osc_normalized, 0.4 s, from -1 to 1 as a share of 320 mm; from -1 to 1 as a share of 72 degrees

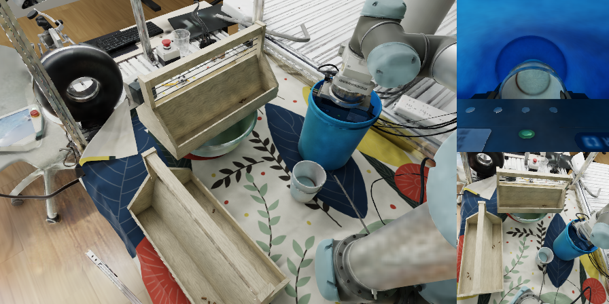R 371 -194 79, 0 0 -100, 90 43 0, 81. Camera 130 399 705, 47 -40 -79, -63 -77 1

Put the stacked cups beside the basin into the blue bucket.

[0.000, 0.000, -0.002, 0.000, 0.000, 0.000, 0.17]
